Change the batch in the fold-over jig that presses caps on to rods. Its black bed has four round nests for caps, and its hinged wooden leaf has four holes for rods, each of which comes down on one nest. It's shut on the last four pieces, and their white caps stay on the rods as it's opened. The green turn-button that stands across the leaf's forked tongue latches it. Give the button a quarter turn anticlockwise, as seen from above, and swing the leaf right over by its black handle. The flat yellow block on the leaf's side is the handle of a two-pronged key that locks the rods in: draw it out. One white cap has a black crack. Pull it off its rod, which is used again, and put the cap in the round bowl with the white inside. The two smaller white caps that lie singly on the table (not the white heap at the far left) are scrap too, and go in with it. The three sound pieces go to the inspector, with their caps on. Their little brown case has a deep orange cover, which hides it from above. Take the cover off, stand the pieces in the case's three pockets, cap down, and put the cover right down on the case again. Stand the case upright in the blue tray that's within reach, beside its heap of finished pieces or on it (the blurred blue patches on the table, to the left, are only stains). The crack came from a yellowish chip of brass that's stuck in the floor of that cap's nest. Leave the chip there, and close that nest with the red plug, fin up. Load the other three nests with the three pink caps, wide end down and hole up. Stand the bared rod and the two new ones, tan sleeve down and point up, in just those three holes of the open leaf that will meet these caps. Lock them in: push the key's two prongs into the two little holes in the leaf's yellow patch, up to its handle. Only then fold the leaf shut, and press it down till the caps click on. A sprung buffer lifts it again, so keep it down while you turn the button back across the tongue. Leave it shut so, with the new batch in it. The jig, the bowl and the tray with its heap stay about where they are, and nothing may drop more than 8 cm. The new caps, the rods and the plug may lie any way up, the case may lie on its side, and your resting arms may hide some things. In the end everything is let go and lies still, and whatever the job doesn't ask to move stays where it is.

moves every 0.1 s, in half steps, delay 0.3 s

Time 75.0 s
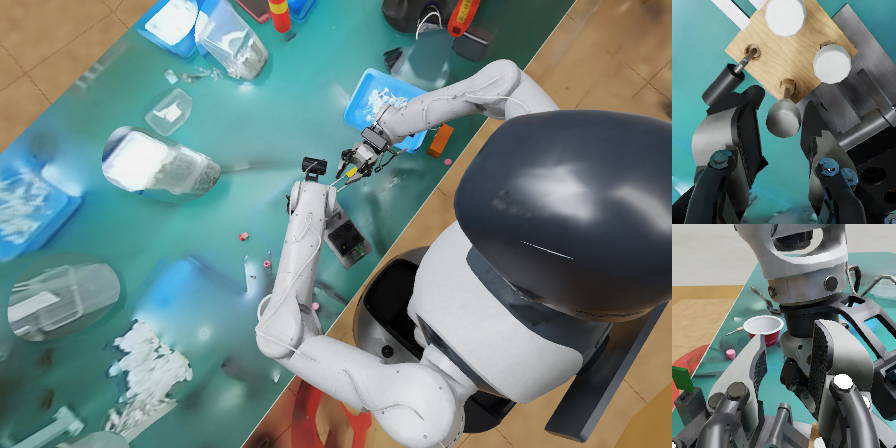C579 R504731324440478423422497562028e595688364 L483773321492597523598512484022e476691231

L500456500537510490490
L498458489545512487490
L502458485550514484490
L498458477552514483490
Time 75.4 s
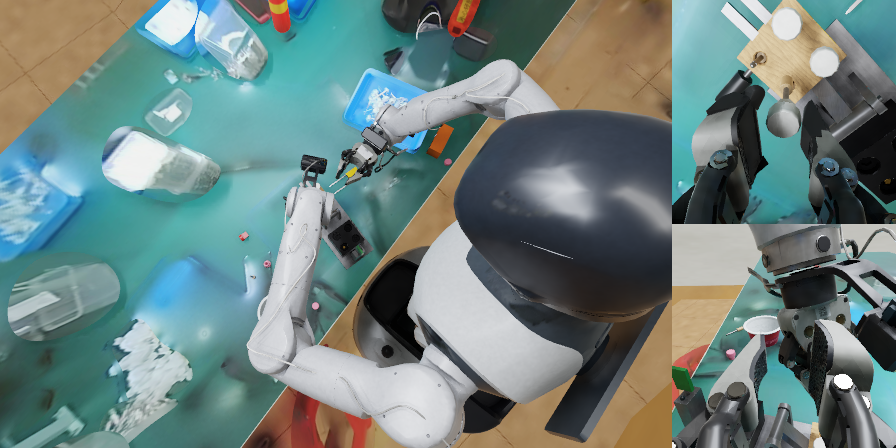C579 R504731324440478423422497562028e595688364 L483765323496593537598511482022e473690223

L500460473552514480490
L499462472551514478490
L499464469548514478490
L497468467546514477490e522514447
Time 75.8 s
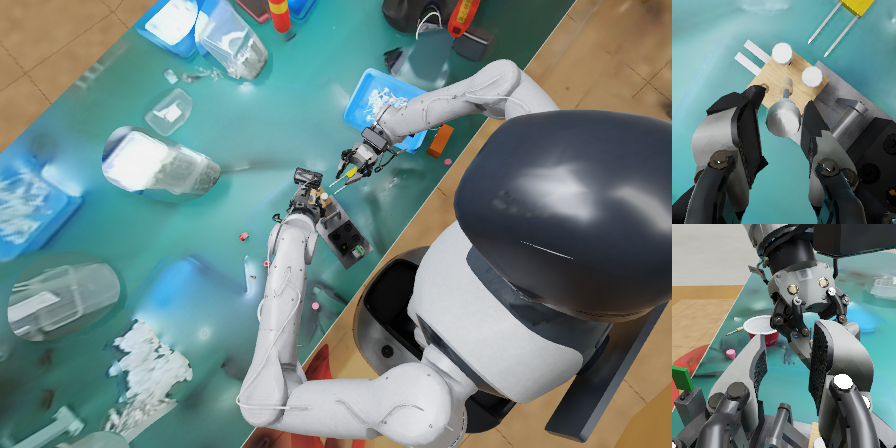C579 R504731324440478423422497562028e595688364 L484754322513572569596508474022e470690202

L497470467546514477490e523522463
L497472467545512475490
L502470469545514475490
L510474478545516472490
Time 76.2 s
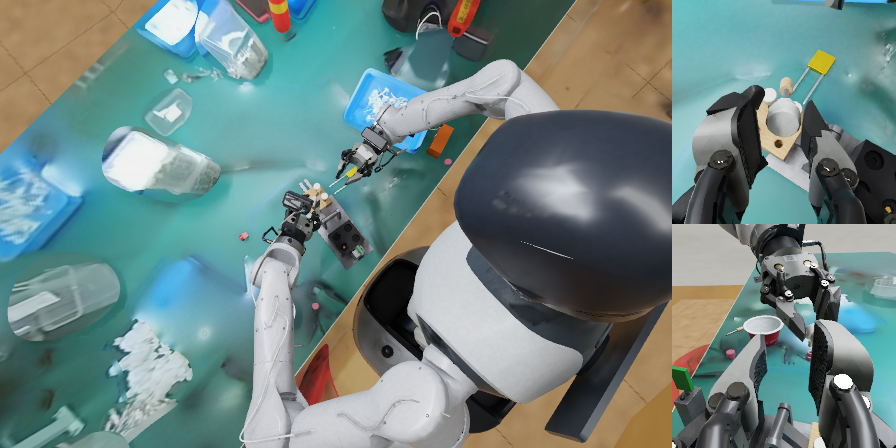C579 R504731324440478423422497562028e595688364 L485744317532537587593504464022e473691189

L519474485545516470490
L523484498540514472490
L528492507535514476490
L522500510523508484490
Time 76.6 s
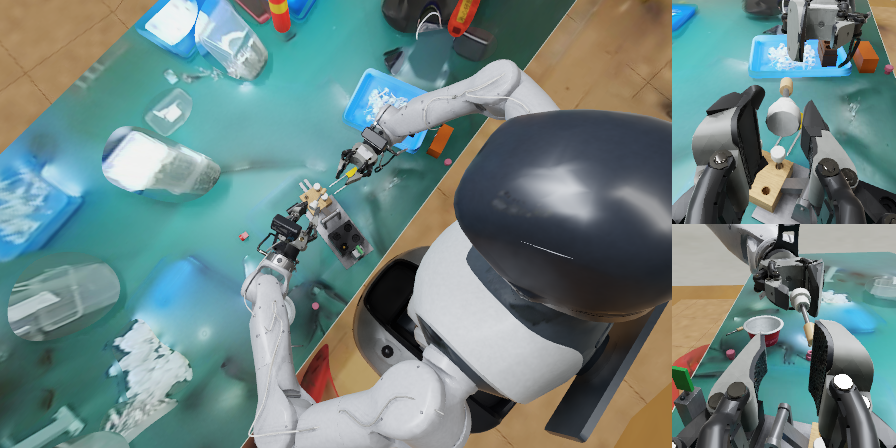C579 R504731324440478423422497562028e595688364 L487734312547497588589501453022e477696190

L512506511510504491490
L504504504
L503504503
hold
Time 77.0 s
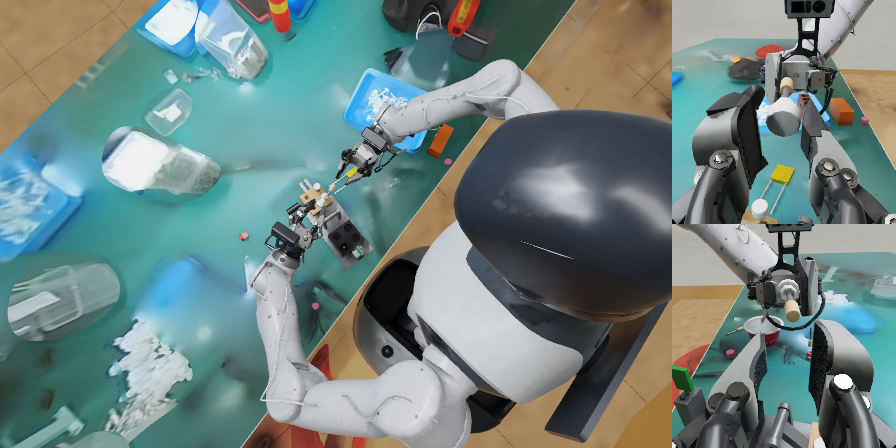C579 R504731324440478423422497562028e595688364 L491731313551471581585500447022e481704201

hold
hold
hold
hold
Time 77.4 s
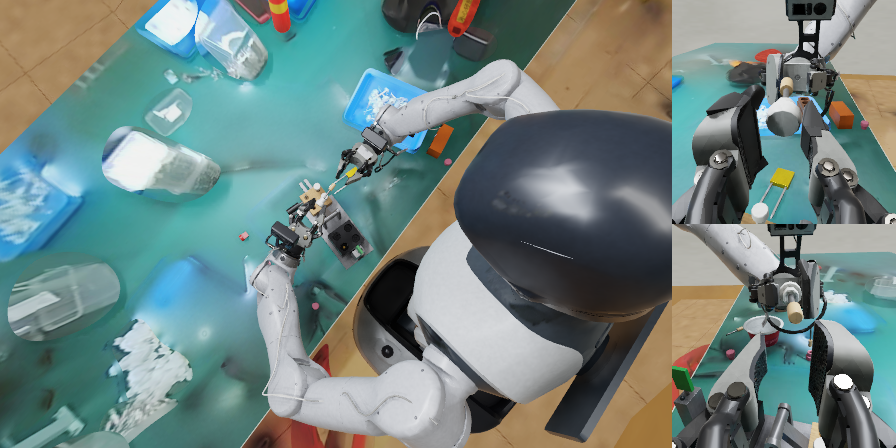C579 R504731324440478423422497562028e595688364 L491732314551470581584499446022e481704203

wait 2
R497498497
R494496497500496500500
R488490489500494500500
R480488483501494501500
R478490479
R477494478500496500500
R484496482e497512494
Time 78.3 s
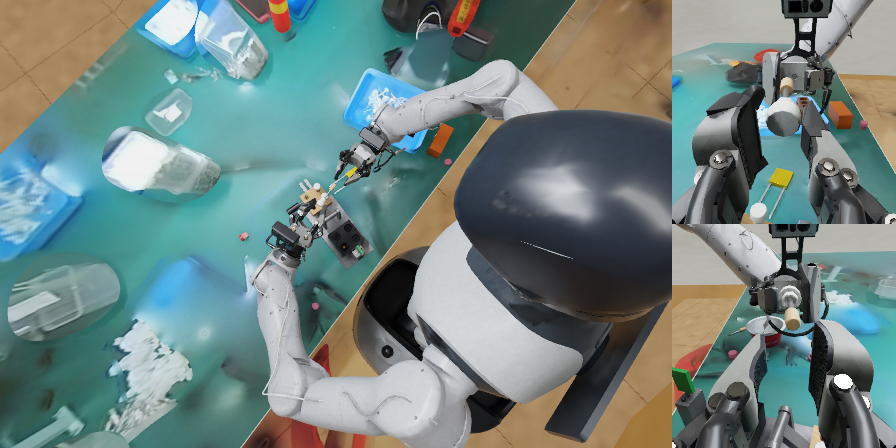C579 R502731322442478422420498560028e593687364 L492732314551470581584499446022e481704203

R488498487e503514494
R496500496500502500472
R500502497500500500472
R500498500499500501485
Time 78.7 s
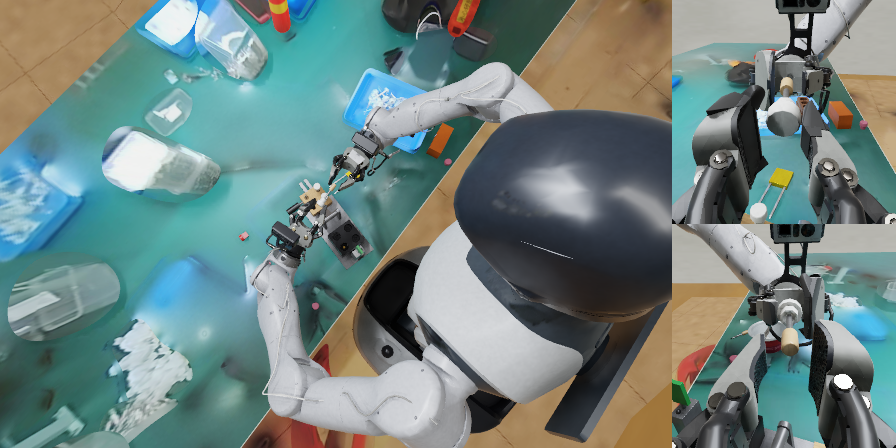C579 R499729318444478420419497558028e591688363 L492732314551470581584499446022e481704203

R500498500500500500491
R499498499500500500491
R499498499500500500491
hold
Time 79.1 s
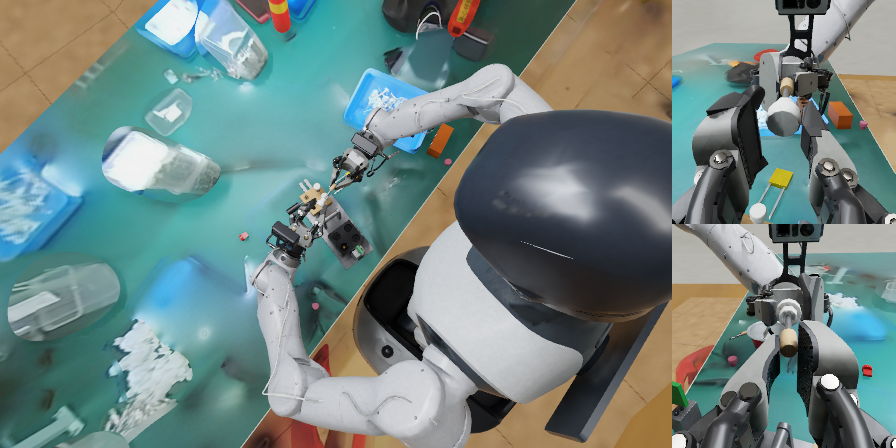C579 R498730318443479421419497559010e592689363 L492732314551470580584499446022e481704203

R499498496499502501491
R499498496499504501491
R499498496499504501491
R499498496
R499498496
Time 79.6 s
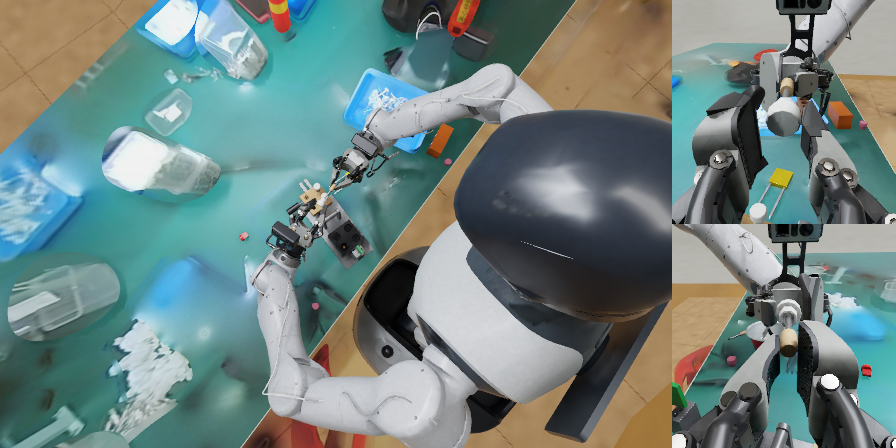C579 R498730318442479421420497559010e592689363 L492732314551470580584499446022e481704203

R499498496
R499498496
R499498496
R499498496
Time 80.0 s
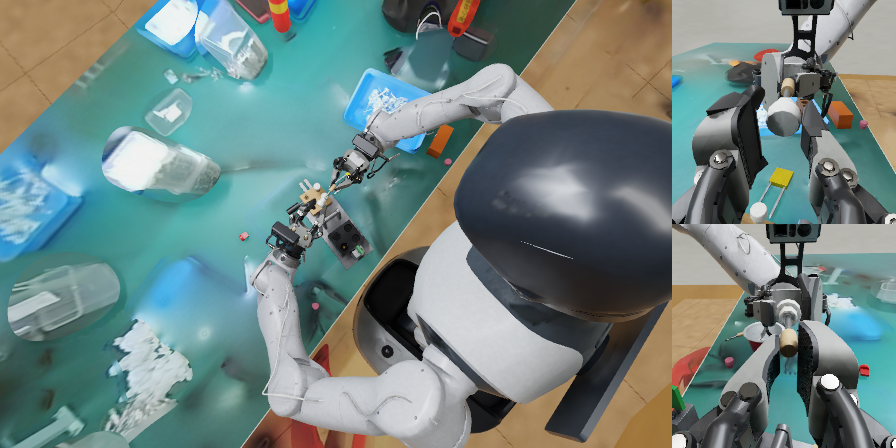C579 R498730318441478422421497561010e593689363 L492732314551470581584499446022e481704203

hold
R499498496
hold
hold
L503498500500500500515
L503498500500500500515
L501500499500500500511
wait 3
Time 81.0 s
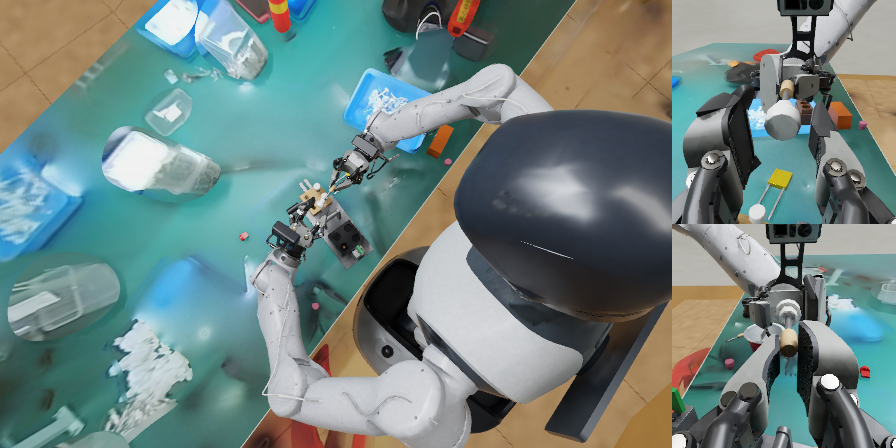C579 R498730317442478422420497560010e592689363 L492732314551470580584499446034e481704203

hold
R501502504 L493502495
R504502507 L489502491
R511502515501502499491 L482506486493496504500
R516502521 L477508486487494509500
R532504538510508491491 L476514497474486516500
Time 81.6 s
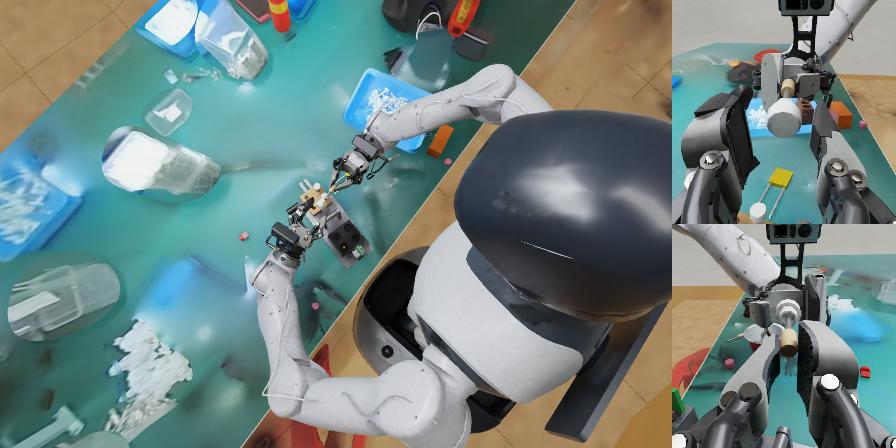C579 R498730317442478422420497560010e593689363 L491732313551470581584499446035e481704202

R544506552518512484491 L481520512465480521500
R564506577525522477491 L493520525461480522500
R575508589533528470491 L501522537458480522500e486470472
R586506598533530465491e651436506 L508520541457480521500
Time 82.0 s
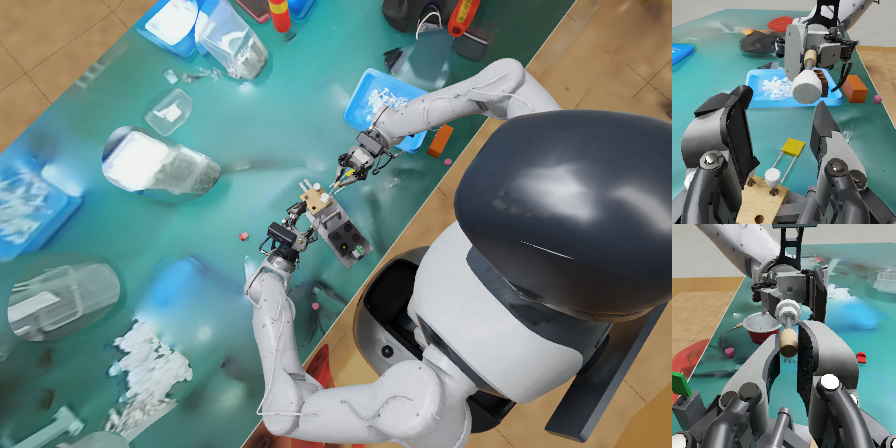C579 R502731322438485423422498563010e600686365 L486736313546488588589499454035e479700195

R587504599532532463491e647444486 L509522546454480520500
R590506599529532463491 L512524546454480518500
R590510596527532462491 L513524547452480516500
R587514593525532459491 L516526545453480513500
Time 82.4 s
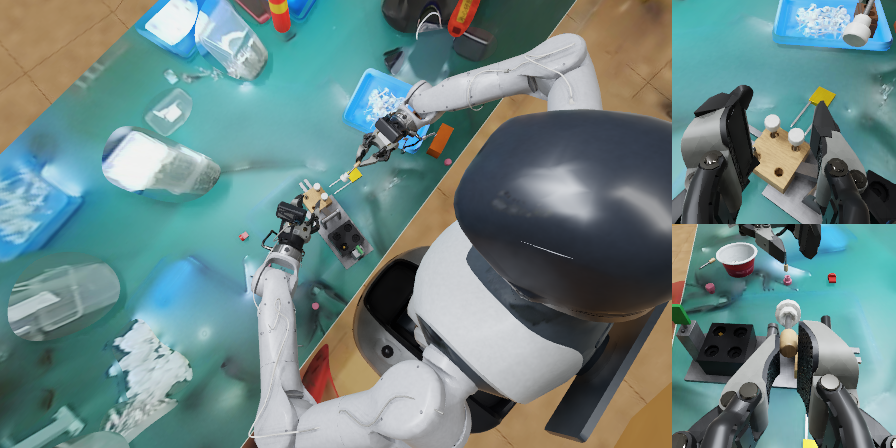C579 R516736338425518436435499576010e624674369 L484744320529525592595502470035e476695190

R585516591522530459491 L515524543454482512500
R582520590520530460491 L515530540453482510500
R581524589519532458491 L511534542451480509500e513512615
R581534586515530454491 L511540536449480506500e522508626
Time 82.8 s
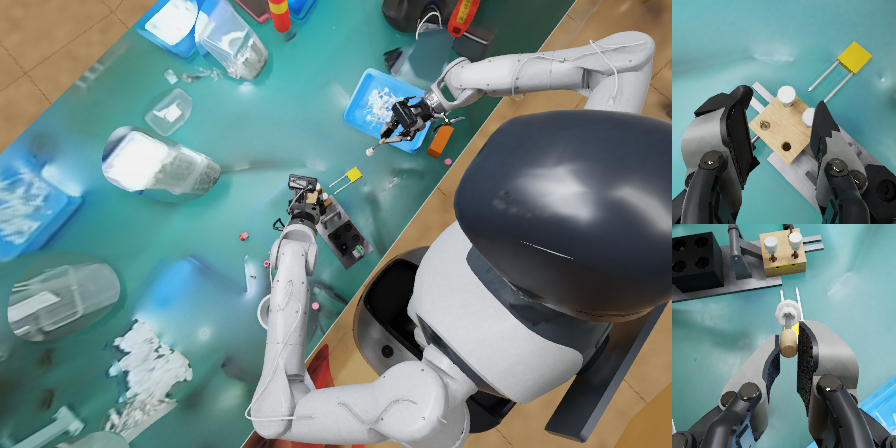C579 R534741357425553460453501588010e645665363 L484752328508560579599504486035e475696200

R578538583512530454491 L508542536447480505500
R570552577512530454491 L504538529452482503500
R565566568509530454491 L505538520457482501500
R543562545503522462491 L499532511469486501500
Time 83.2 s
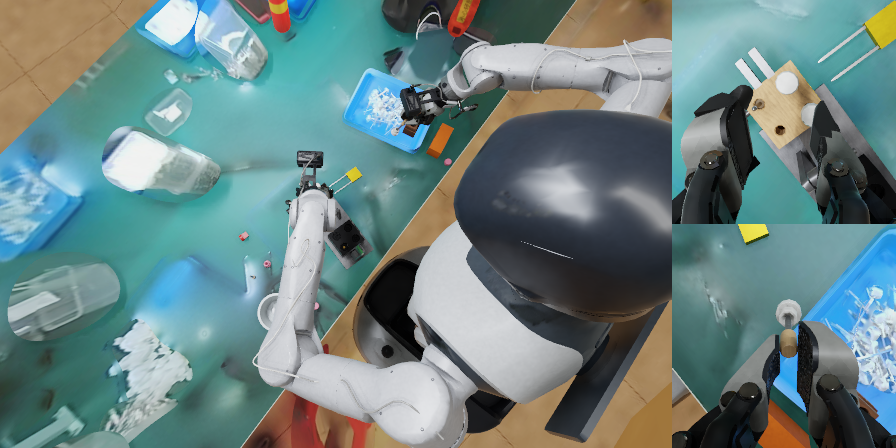C579 R551750375442580483474502597010e653663358 L486762333494586550600507500035e478697222

R528556525501514472491 L501522507476492500500
R514536512501508483491 L497510503487496501500
R507520505499504493491 L498500504
R503508503e499510499
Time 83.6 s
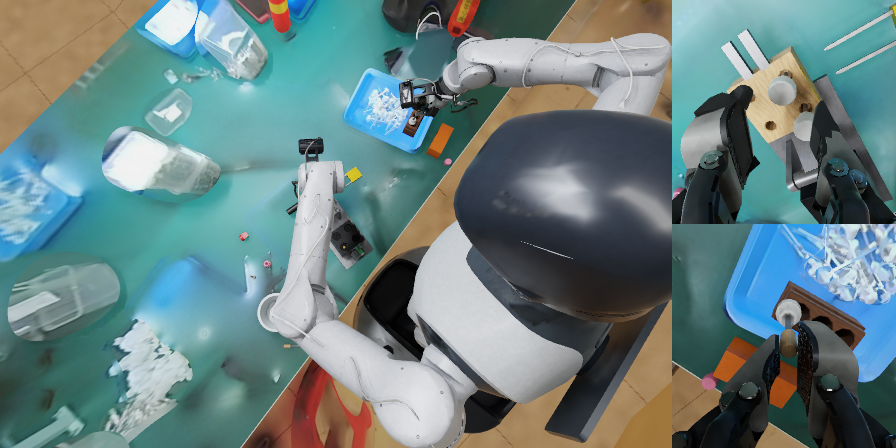C579 R562762388466594497494501600010e648664361 L486769335490597523599509509035e484694242

R504504502e503510497
R506504500
R506504500
hold
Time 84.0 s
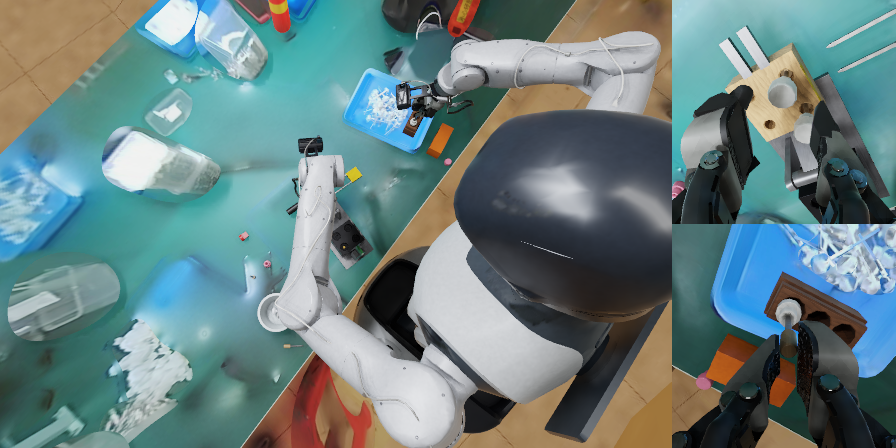C579 R563766389471596497496502600010e645665363 L486770335489597520599509510035e486693246

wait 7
L499506501
R500502500500500497491 L500510503
R500504500 L500514503
R497506500 L501516501
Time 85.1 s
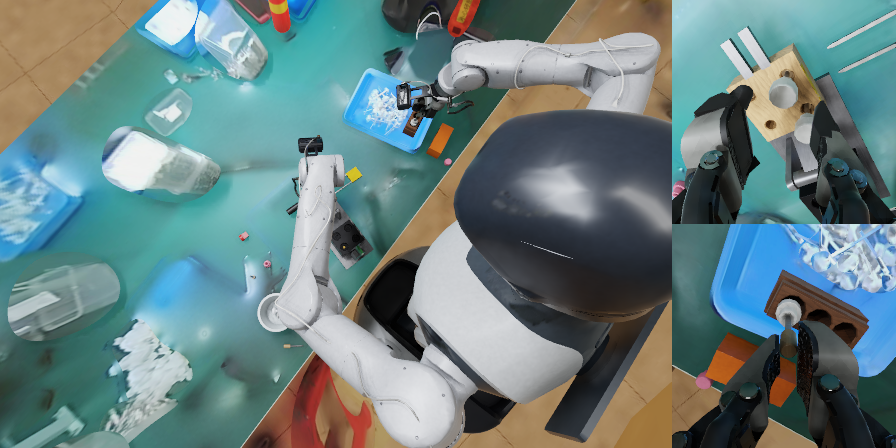C579 R563766389471596497497502600010e646666362 L486770335489597520599509510035e486693246

R499508499 L503518500
R499508499501500499491 L503516500
R499506499 L503514500
R497510497 L503512500
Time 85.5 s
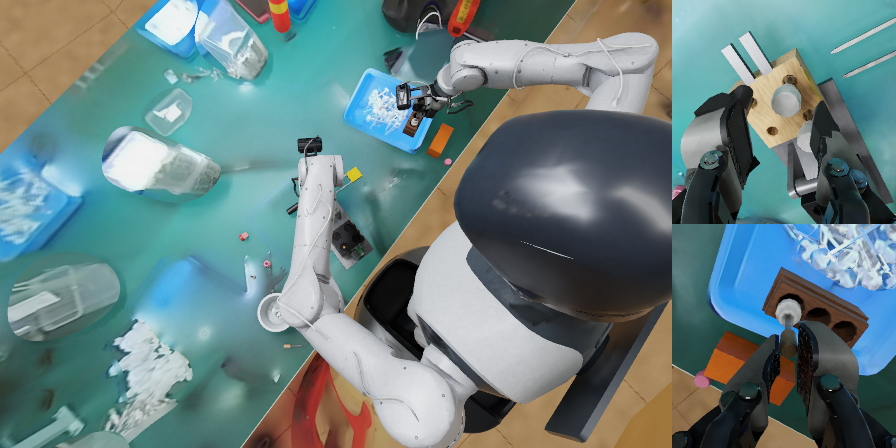C579 R564767389472596497497502600010e645666363 L485772336488597520599510510035e487694247

R500514497 L503512500e500494506
R500516497 L503514500e500494506
R499516499 L497510500
R499516499 L499510501
